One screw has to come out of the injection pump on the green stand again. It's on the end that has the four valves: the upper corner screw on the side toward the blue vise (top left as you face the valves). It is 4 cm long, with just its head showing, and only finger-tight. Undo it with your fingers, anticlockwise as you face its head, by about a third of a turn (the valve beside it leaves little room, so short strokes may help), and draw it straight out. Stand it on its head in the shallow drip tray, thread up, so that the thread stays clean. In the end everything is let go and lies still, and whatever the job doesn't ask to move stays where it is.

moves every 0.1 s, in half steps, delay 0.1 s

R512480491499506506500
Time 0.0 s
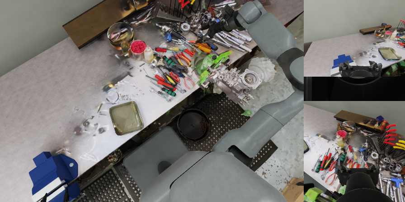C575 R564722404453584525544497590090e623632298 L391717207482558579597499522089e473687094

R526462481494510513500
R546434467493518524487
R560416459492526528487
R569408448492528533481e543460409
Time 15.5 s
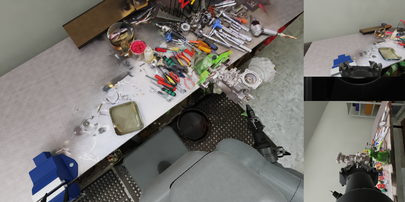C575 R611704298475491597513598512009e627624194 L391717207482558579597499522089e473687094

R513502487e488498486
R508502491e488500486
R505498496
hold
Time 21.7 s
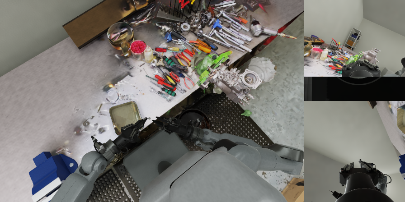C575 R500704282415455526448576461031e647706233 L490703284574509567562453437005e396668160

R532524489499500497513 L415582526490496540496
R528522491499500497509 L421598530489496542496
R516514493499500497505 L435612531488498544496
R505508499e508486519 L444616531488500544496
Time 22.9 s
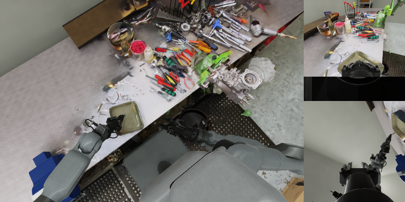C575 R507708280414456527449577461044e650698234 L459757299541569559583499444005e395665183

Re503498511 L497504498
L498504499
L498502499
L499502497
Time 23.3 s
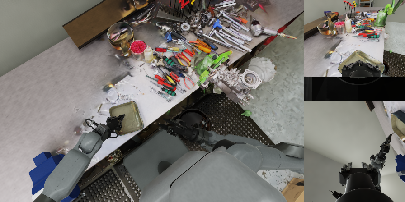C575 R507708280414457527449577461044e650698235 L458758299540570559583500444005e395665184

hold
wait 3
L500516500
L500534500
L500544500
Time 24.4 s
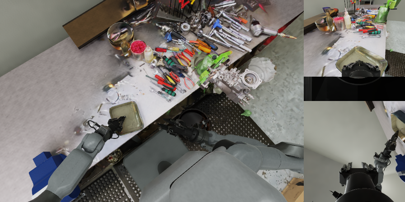C575 R507708280414457527449577461044e650698235 L458768299540570559583500445005e395669187

L500514500
L500508500
hold
hold
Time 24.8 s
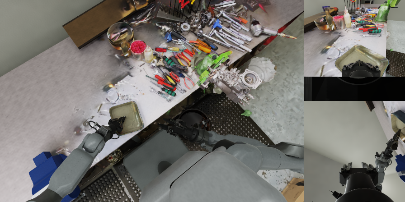C575 R507708280414457527449577461044e650698235 L458770299540570559583500445005e395670188

hold
L501500503500500500520
L499500502500500500520
L499498502500500500515
hold
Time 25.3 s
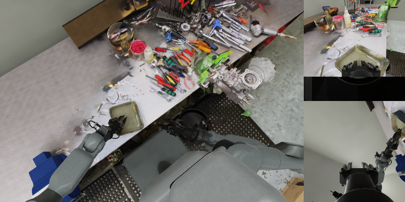C575 R507708280414457527449577461044e650698235 L458770299540570559583500445021e395670188

hold
hold
hold
L493482489500500500512
L486466477500500500512
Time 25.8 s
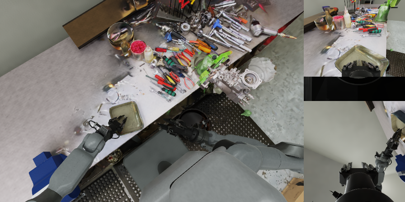C575 R507708280414457527449577461044e650698235 L458769298540570559583499445024e395669187

L483448474500500500516
L486442473500500500510
L486430473500500500514
L486424473501502498510
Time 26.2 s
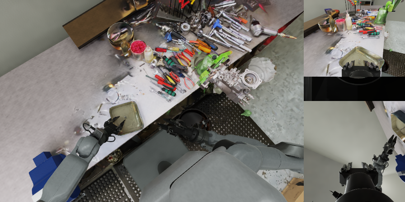C575 R507708280414457527449577461044e650698235 L454759293539571559583499445042e394665178

L488434481503502499511
L489452484502500501507
L499474490
L502490497
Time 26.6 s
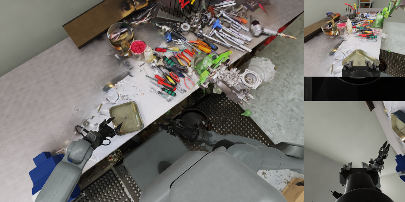C575 R507708280414457527449577461044e650698235 L451748290540570559583499444054e395661169

hold
hold
hold
hold
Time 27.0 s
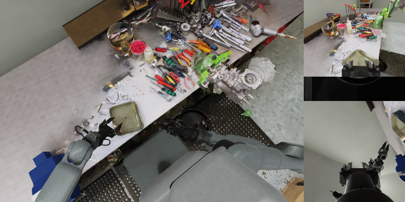C575 R507708280414457527449577461044e650698235 L452747289540570559583499444054e395661168

hold
hold
hold
hold
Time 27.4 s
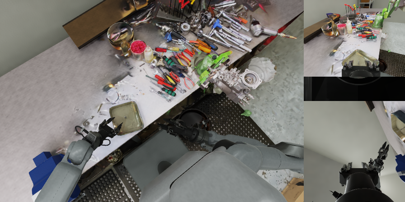C575 R507708280414457527449577461044e650698235 L452747289540570559583499444054e395661168

hold
hold
hold
hold
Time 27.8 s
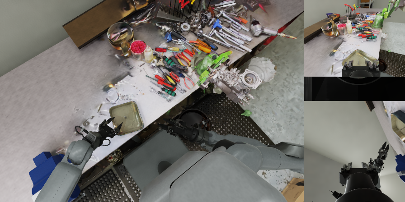C575 R507708280414457527449577461044e650698235 L452747289540570559583499444054e395661168

done
